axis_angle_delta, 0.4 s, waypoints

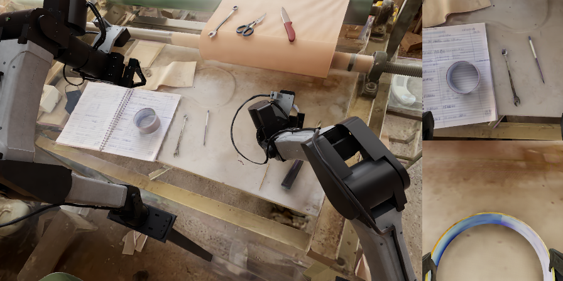R 449 1 24, 88 -2 -48, 0 -100 3, 85. L 271 365 297, 44 1 -90, -1 -100 -1, 98. Camera -51 -98 700, 42 36 -83, 37 -91 -21

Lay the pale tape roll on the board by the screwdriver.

right position: 0.3 -0.3 -0.5; rotation: 0.19 -0.74 -0.64 2.4; gripper: 4.9
